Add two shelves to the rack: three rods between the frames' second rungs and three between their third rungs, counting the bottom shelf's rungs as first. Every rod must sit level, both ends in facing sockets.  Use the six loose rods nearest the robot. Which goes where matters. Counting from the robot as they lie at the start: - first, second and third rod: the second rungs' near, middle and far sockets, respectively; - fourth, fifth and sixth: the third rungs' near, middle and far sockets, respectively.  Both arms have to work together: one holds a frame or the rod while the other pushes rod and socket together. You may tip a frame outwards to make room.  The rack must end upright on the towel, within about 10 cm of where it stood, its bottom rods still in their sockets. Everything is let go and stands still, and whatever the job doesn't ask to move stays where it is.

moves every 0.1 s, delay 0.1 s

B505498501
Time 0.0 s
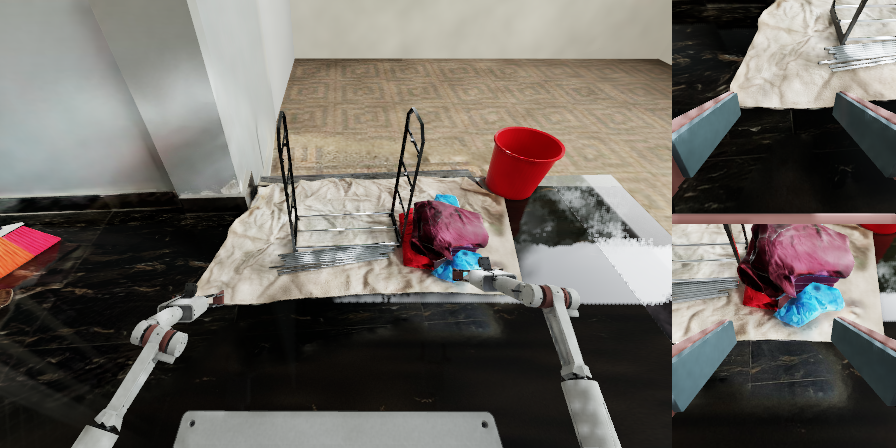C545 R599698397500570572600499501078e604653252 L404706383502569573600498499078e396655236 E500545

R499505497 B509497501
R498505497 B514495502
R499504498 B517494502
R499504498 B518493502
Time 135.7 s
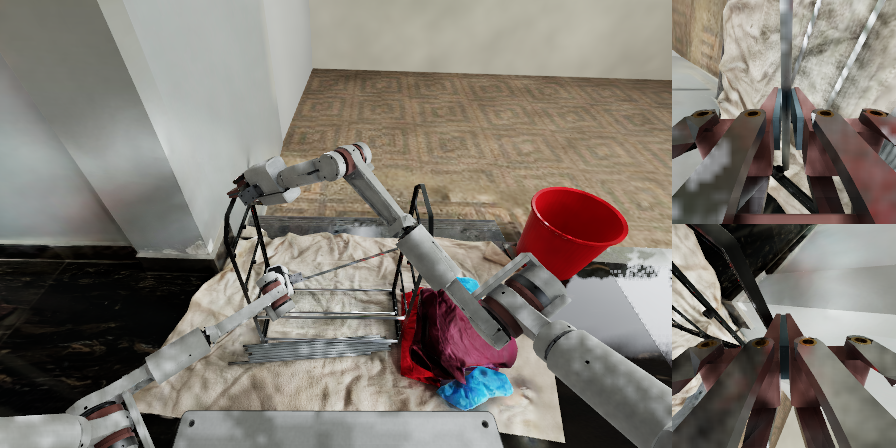C544 R439618394428554544454416528000e561612312 L463713397502584555531552420008e405642286 E500545

R501506499
R501506499
R502505499
R502506499
R501506499
R501505499
R502505499
R502506499
R501506499
R501506499
R502506499
R502505500
R501505500 L500496502
R502506499 L499491505
R502506499 L498494504
R501506499 L497498503
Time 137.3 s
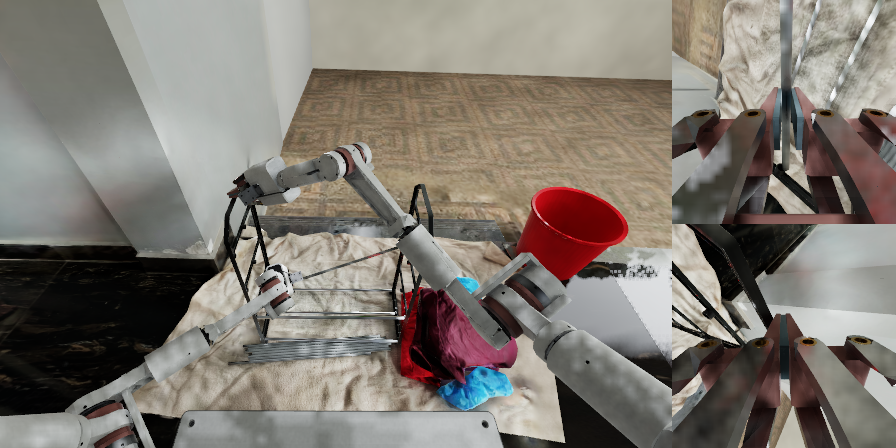C544 R439618394428554544454416528000e561612312 L463711398502584554531551420008e404642286 E500545

R501505499 L496500501
R502505499 L497500501
R502506499
R501506499
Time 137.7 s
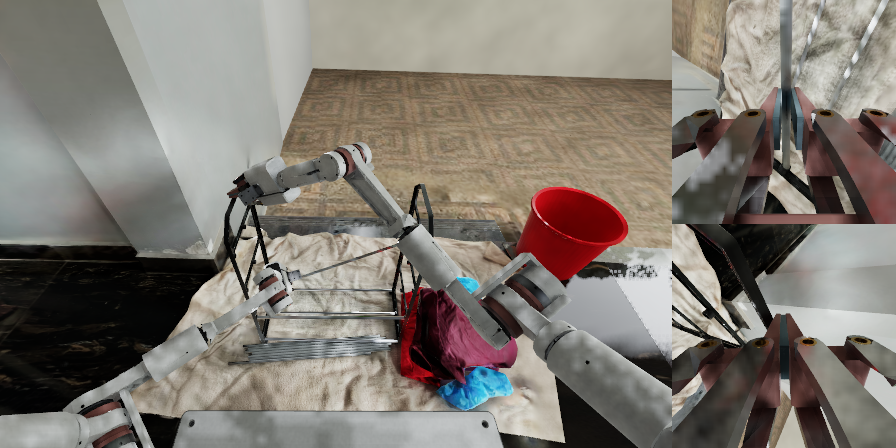C544 R439618394428554544454416529000e561612312 L462711398502584554532551420008e404642287 E500545

R501506500
R502506500
R502505499
R502505499
R502506499
R501506499
R501505499
R502505499
R502506500
R501506499
R501506499
R502506499
R502505499
R501505499 L500499501
R501506499 L499500502
R502506499 L499500502
R502506499
R501505499
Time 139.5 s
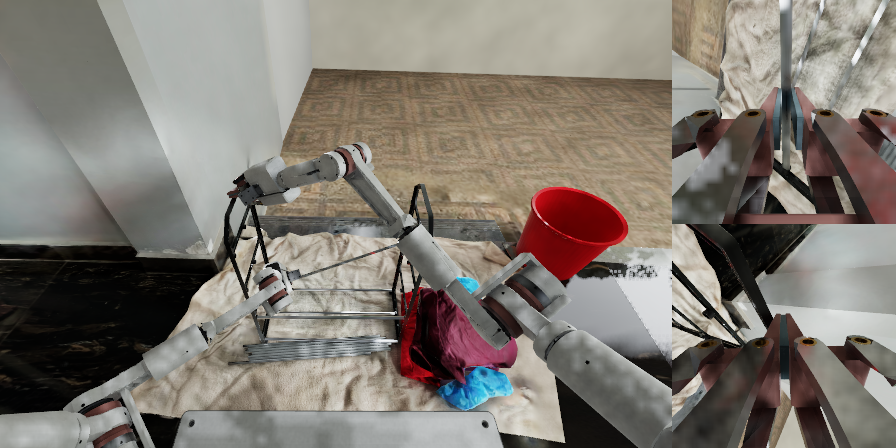C544 R439618394428554544454416529000e561612312 L462711398502584554532551420008e402642286 E500545

R501505499
R502506499
R502506499
R502506500
R501506499
R501505499
R502506499
R502506499
R501505499
R501505499
R502506499
R502506499 L500499497501502497493
R502506499 L501498495502505495493
R502506499 L499499493502505495493
R501506499 L499499494502504496493
R501505499 L499500494502504497493
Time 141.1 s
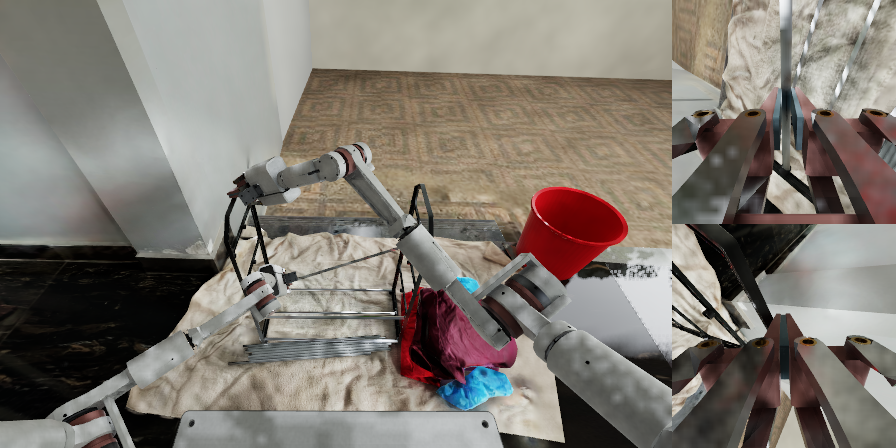C544 R439618394428554544455416529000e561612312 L462710397512582557528552419008e397643283 E500545

R501505499 L500500495502504498493
R502506500 L500500495501504498493
R502506499 L500501496
R501505499 L500502498500501502493
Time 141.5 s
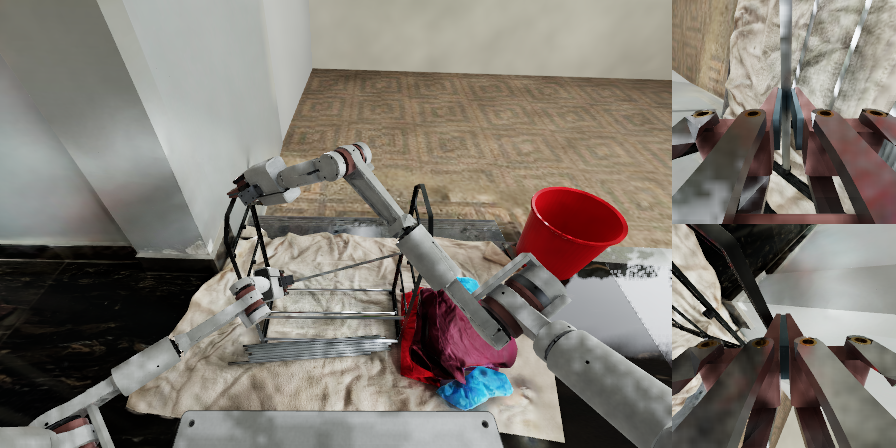C544 R439618394428554544454416529000e561612312 L462710395517580558525553419008e393644281 E500545

R501506499 L502503498500502505493
R502506499 L502503498499502506493
R502506500 L502503499499500505493
R501506499 L502503501499498504493
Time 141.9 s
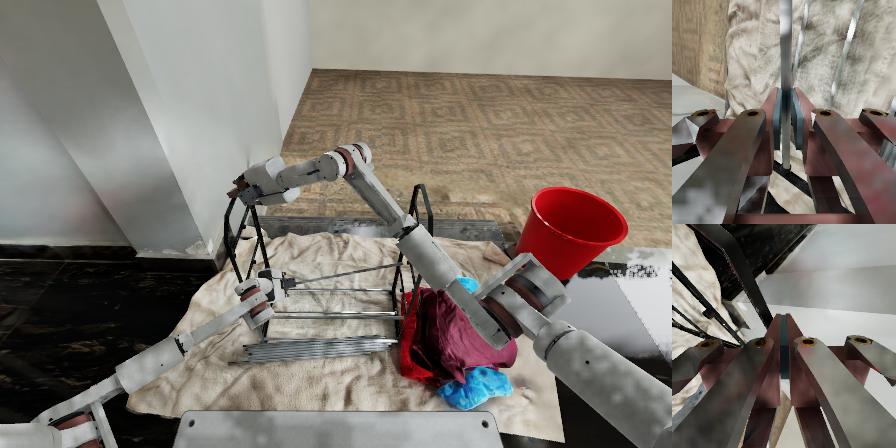C544 R439618394428554544454416528000e561612312 L462711395511582557517555418008e394643283 E500545

R502505499 L502504500499498504493
R502505499 L502503500500498504493
R502506499 L502503500499498504493
R501506499 L501504501499498504493
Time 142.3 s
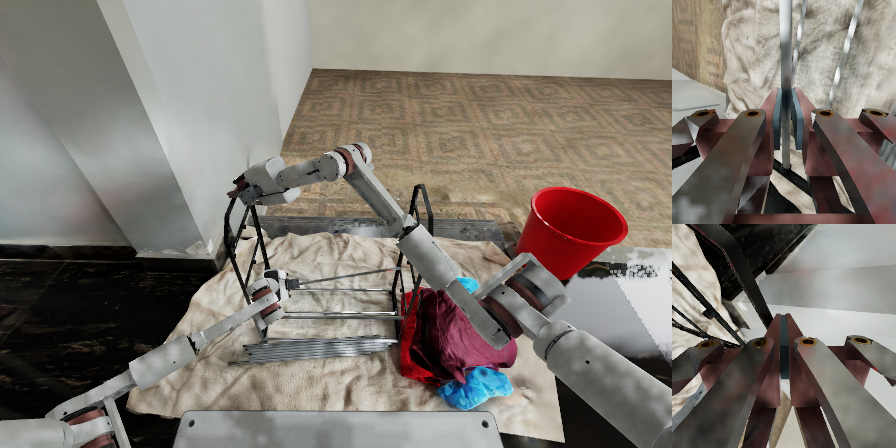C544 R439618394428554544454416528000e561612312 L462713395504583556515555418008e398643285 E500545

R501506500 L502502501
R502506500 L502500499
R502506499
R502505499
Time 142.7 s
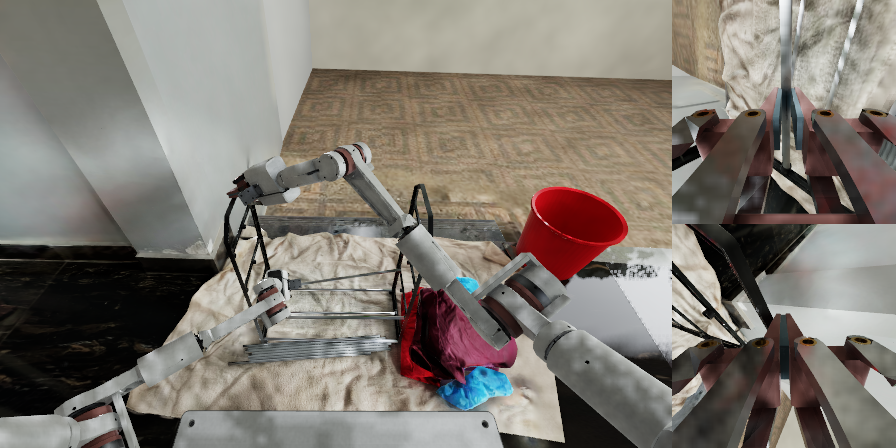C544 R439618394428554544454416529000e561612312 L462713395502583556514555418008e400642286 E500545

R502505499
R501506499
R501506500
R501505499
R502506499
R502506499
R502506499
R501506499
R502506499
R502505499
R501505499 L499501500500502502493
R502506500 L498502499500504503493
R502506500 L497501498500504502493
R501506499 L498501499
R501505499
R502505499
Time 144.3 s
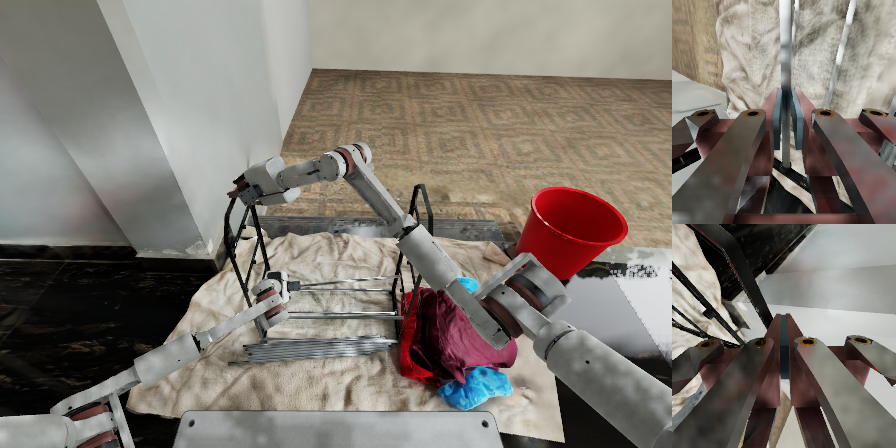C544 R439618394428554544454416529000e561612312 L461714394502583556510555417008e399642286 E500545

R502506499
R502506499
R501505500
R501506500
R501506499
R502505499
R502505499
R502506499
R501506499
R501506499
R502505499 L499500499500501501493
R502506499 L498501498
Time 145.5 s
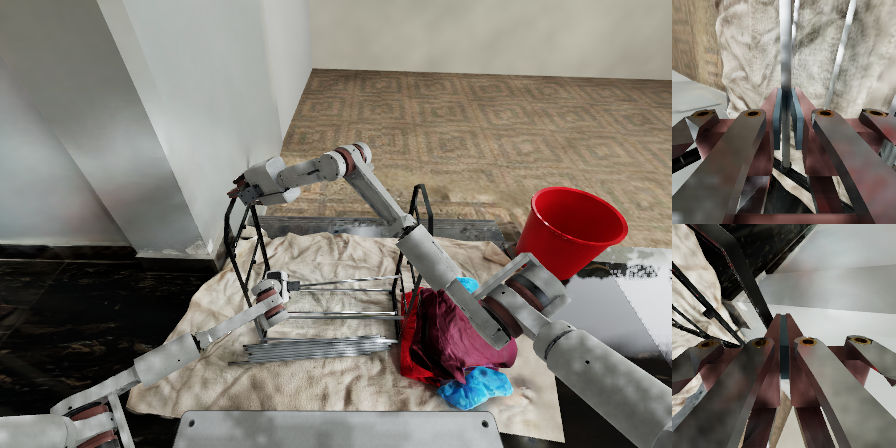C544 R439618394428554544454416529000e561612312 L461714394502583556509555417008e398642286 E500545

R502506499 L497502498500502501493
R501506499 L496502497500502502493
R501506500 L497502497500502502493e501504494
R502506499 L497502498e502504493
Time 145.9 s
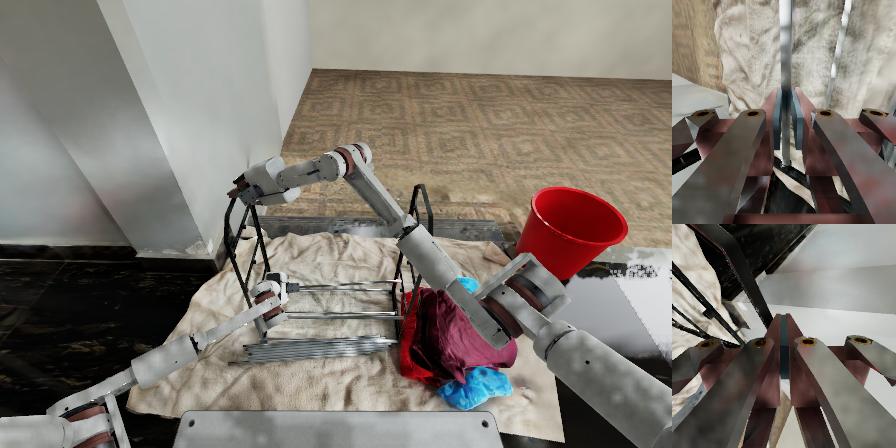C544 R439618394428554544454416528000e561612312 L461714394502583556505556417008e398642285 E500545

R502506499 L498501499
R502506500
R502505499
R501506499
R501506499
R502506499
R502506500
R502506500
R502506499
R502506499
R501505499
R502505500
R502506500
R501506499
R500500501
R497495502
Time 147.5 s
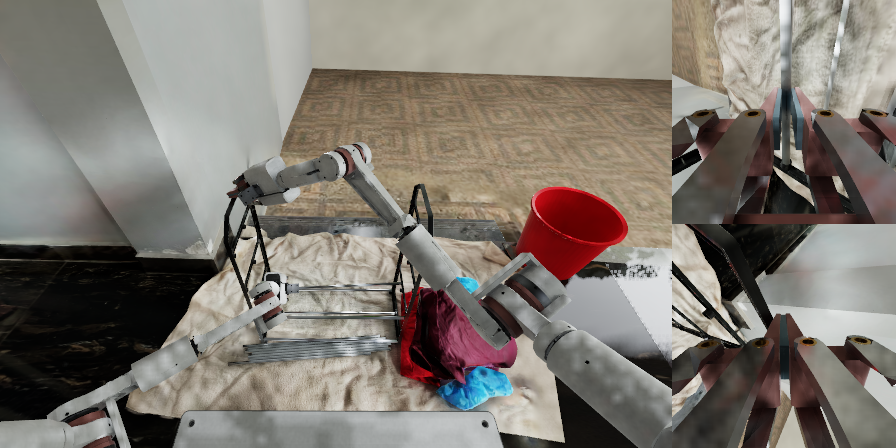C544 R439618394429554544454416529000e560612312 L460714393503583556504556417008e398643284 E500545

R497494502
R499492501
R500488501
R500486501
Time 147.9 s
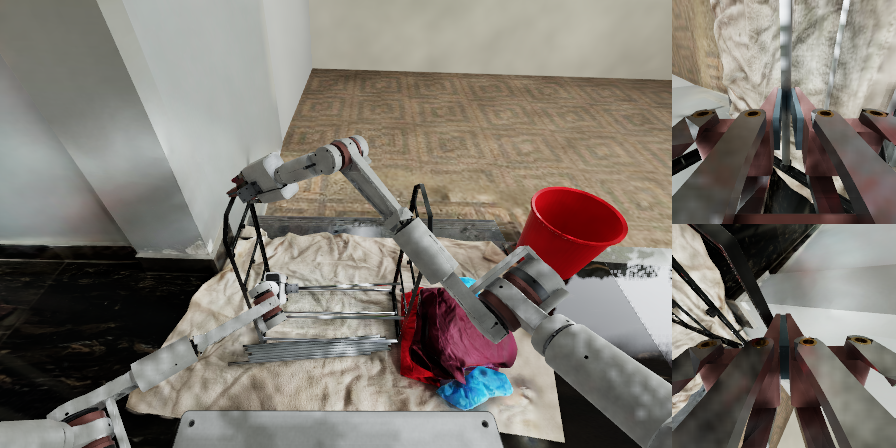C544 R439617395430557543452418530000e559609313 L460714393502583556504556417008e398643284 E500545

R500487500
R505490498500500500528
R510492497500500500528
R512492497500500500523e503505497
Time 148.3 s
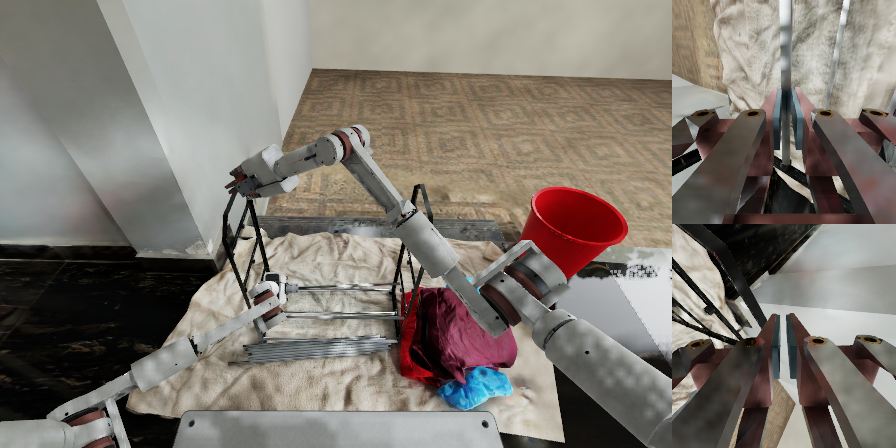C544 R441612394430557543451418530023e560608314 L460714393502583556504556417008e398643284 E500545

R511492497500500500506e502505497
R510492496
R506496498
R502499500
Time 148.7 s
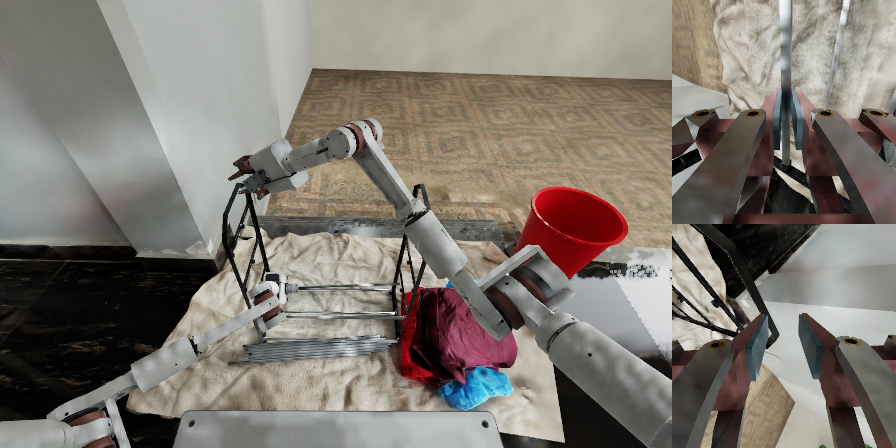C544 R444609393430557543452418530028e561609314 L460714393502583556504556417008e398643284 E500545

hold
hold
R504506502499502499500e502502499
R515521506497506498500e507507498
R529540511494510497500e515514496
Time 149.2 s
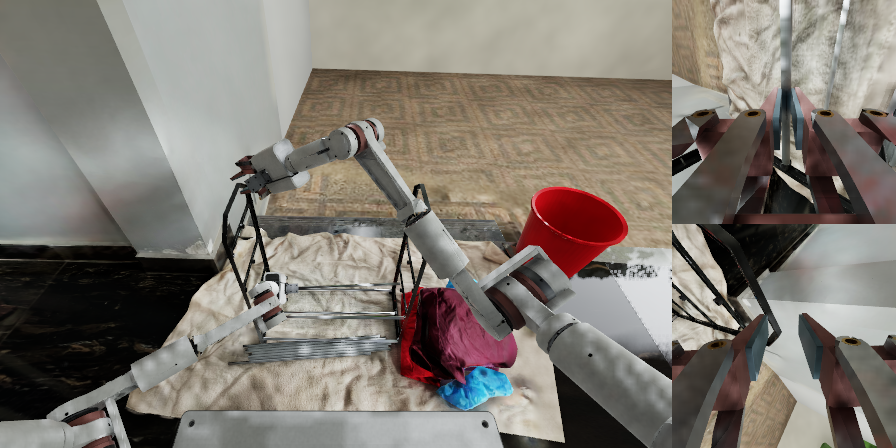C544 R447613394432558545452419534028e564611313 L460714393502583556504556417008e398643284 E500545

R544559514491515495500e522520493
R557573513490519493500e527524491
R568582510490522492500e532527487
R576587505490524492500e535529484
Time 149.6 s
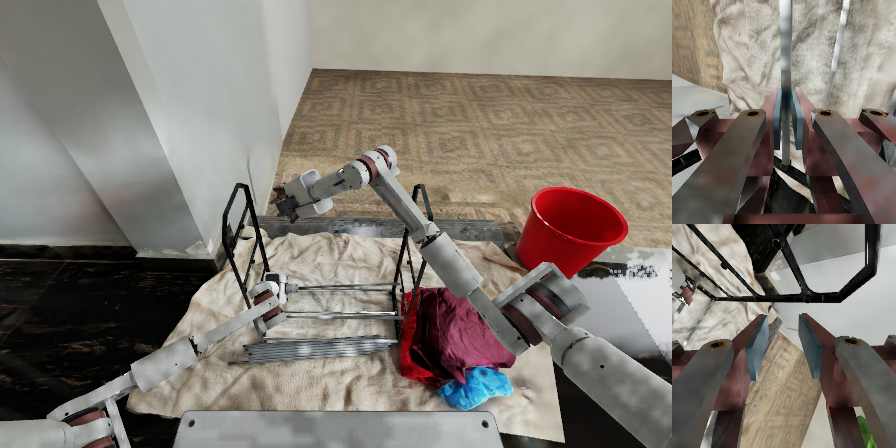C544 R470642400452571552459430558028e574620309 L460714393502583556504556417008e398643284 E500545

R581588498490525493500e537529480
R584586492492525493500e538528478
R583580486494524492500e537525476
R578571481495522492500e533522476
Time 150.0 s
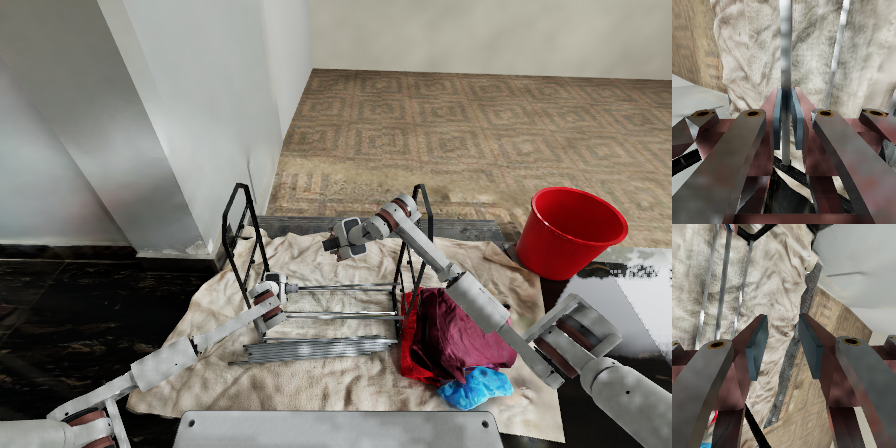C544 R505677397480581556479441578028e589631301 L460714393502583556504556417008e398643284 E500545

R570560479496519493500e530518477
R558547480498515495500e526514480
R544534483499511496500e521510484
R526520489500506497500e512506490
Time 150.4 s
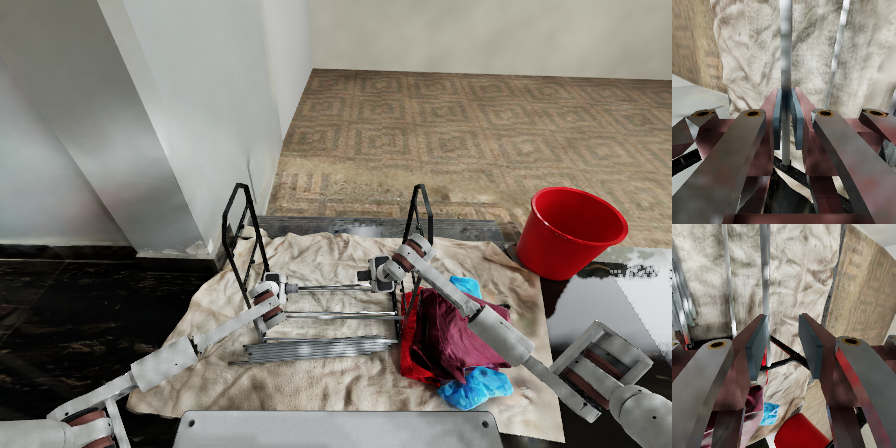C544 R530698389500584555494445584028e599638293 L460714393502583556504556417008e398643284 E500545

R509507496e504502496
R501501499
hold
hold
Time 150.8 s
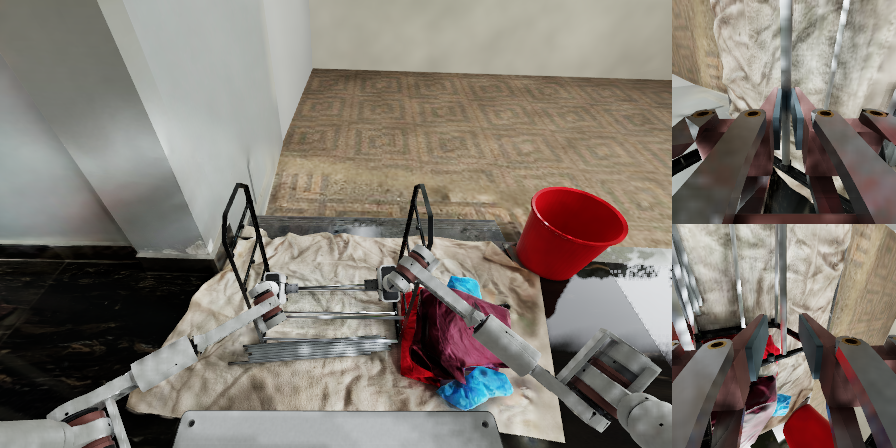C544 R532700388502584555495445584028e601639292 L460714393502583556504556417008e398643284 E500545

hold
R500505503
R500510507
R500507505
R499506505
R499509507
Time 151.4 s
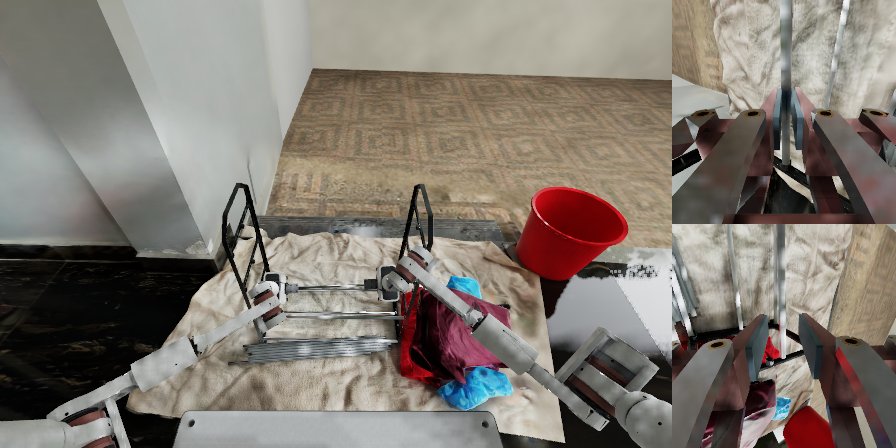C544 R532703390502583555495445583028e600639292 L460714393502583556504556417008e398643284 E500545

R500507504
R500506504
R499508506499499500500
R499507505
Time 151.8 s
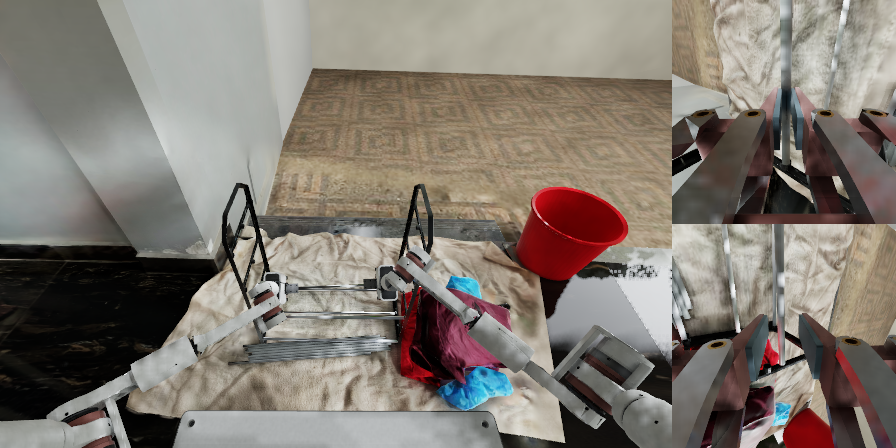C544 R532707393502584555494446584028e599638293 L460714393502583556504556417008e398643284 E500545

R500506505
R500507505
R500507505
R499504503
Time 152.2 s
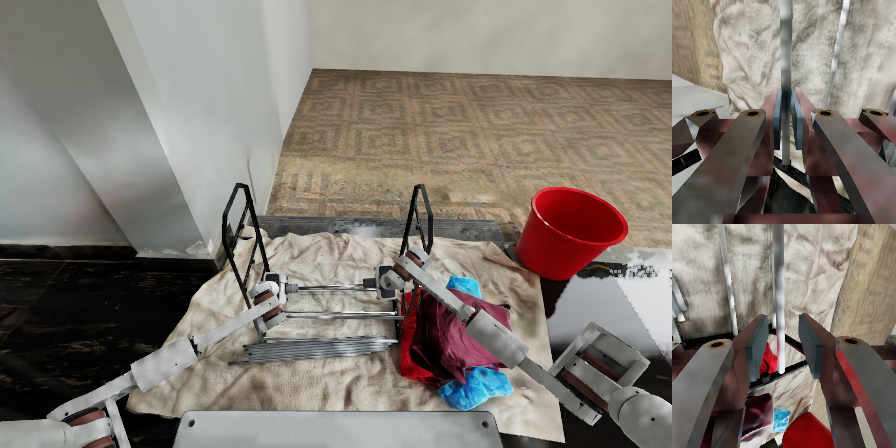C544 R532709395502584554494446584028e597638294 L460714393502583556504556417008e398643284 E500545

R499504502
R500505503
R501505503
R500504503
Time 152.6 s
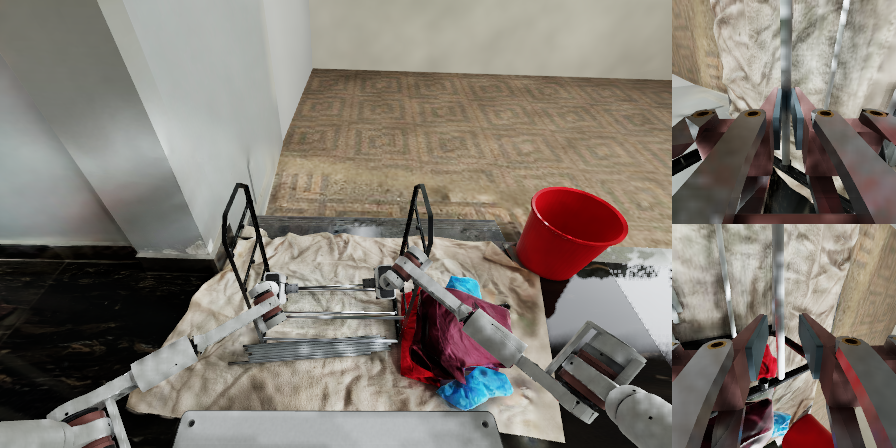C544 R532711396502584554494446584028e596637294 L460714393502583556504556417008e398643284 E500545

R500504502
R500504502
R500504502
R500503502
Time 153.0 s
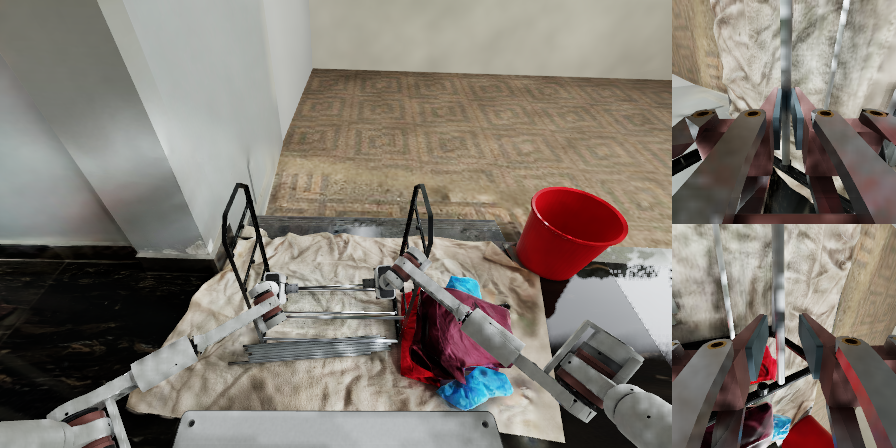C544 R532713397502584554494446584028e596637294 L460714393502583556504556417008e398643284 E500545

R500503502
R500503502
R500503502
R500503502e495502497
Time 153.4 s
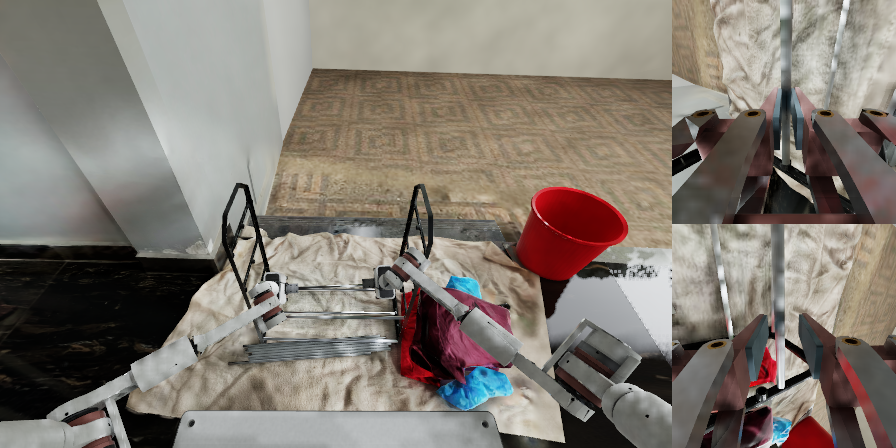C544 R532714398502584554494446584028e595637294 L460714393502583556504556417008e398643284 E500545

R499503502e495502497
R499504501
R500503502
R500503502
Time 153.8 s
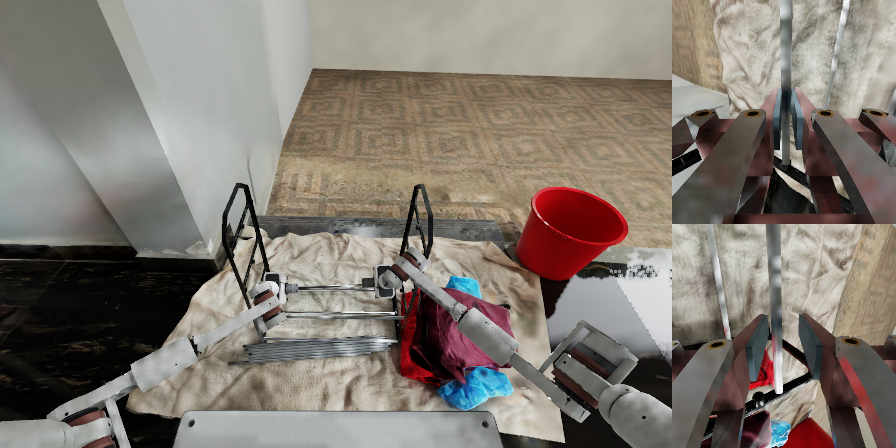C544 R532715399502584555494446584028e593637294 L460714393502583556504556417008e398643284 E500545

R500502501
R500501500500499499495
R500500500500499499495
R500500500500500500495
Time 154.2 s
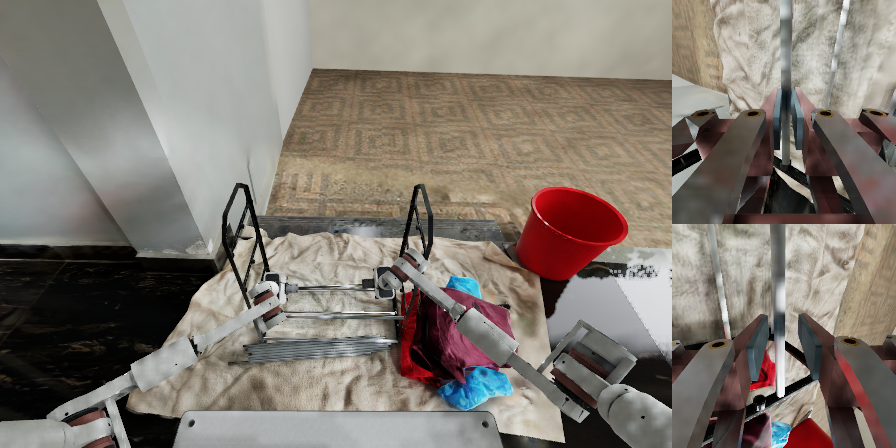C544 R532716399502584554493446584024e593637294 L460714393502583556504556417008e398643284 E500545

R500500500500500500495
R500500500500500500495
R500500500500500500495
R500500500500500500495
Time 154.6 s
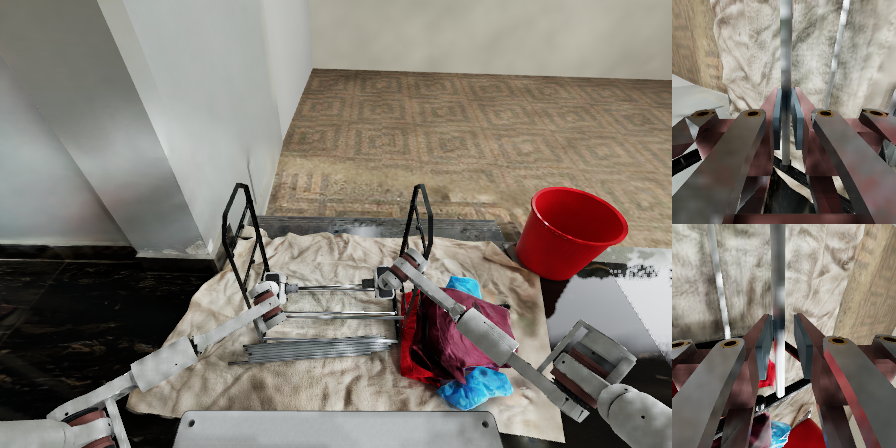C544 R532716399502584554493446584018e593637294 L460714393502583556504556417008e398643284 E500545

R500500500500500500495
R500500500500500500495
R500500500500500500495
R500500500500500500495
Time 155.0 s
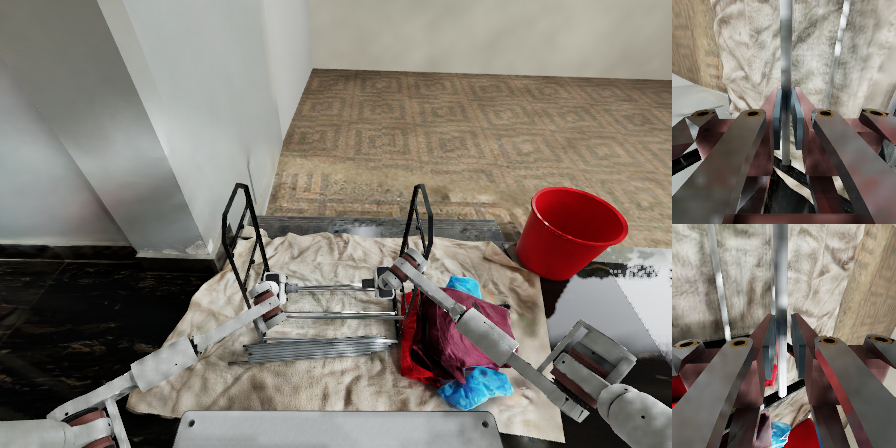C544 R532716399502584554493446584011e593637294 L460714393502583556505556417008e398643284 E500545

R500500500500500500495
R500500500500500500495
R500500500500500500495
R500500500500500500495
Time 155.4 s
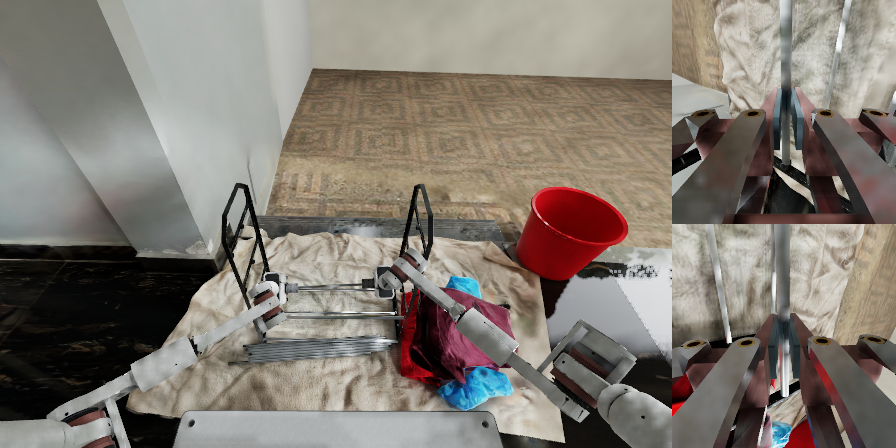C544 R532716399502584554494446584008e593637294 L460714394502583556505556417008e398643284 E500545

R500500500500500500509
hold
hold
hold
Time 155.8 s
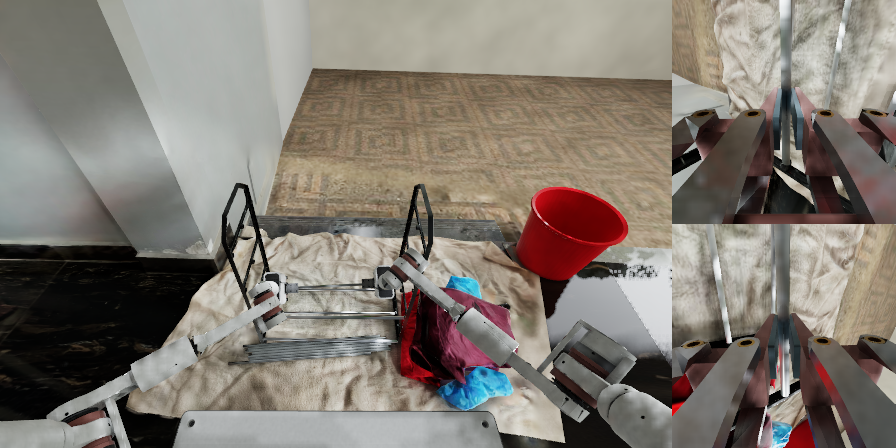C544 R532716399502584554494446584008e593637294 L460714394502583556505556417008e398643284 E500545

L499500500500501500517
L500500500500501500517
L500500500500500500514
hold
hold
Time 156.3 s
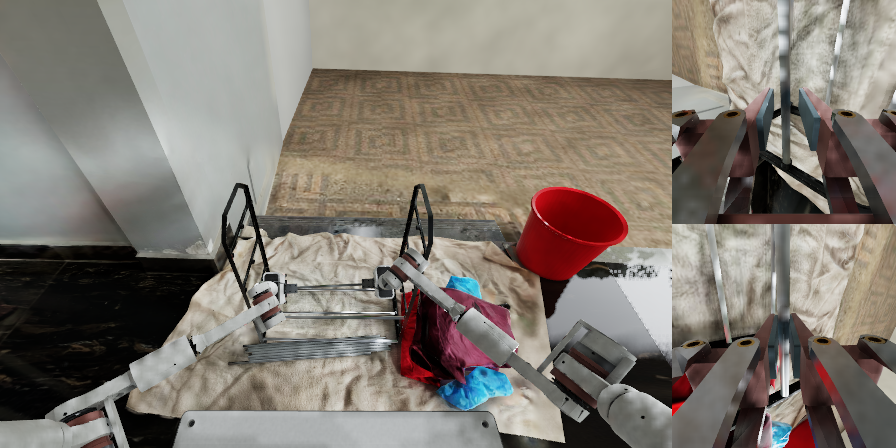C544 R532716399502584554494446584009e593637294 L459714393502583556504556417023e397643284 E500545

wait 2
L500499499
L500499499
L500495496
L500489493
L500488492
L500491493
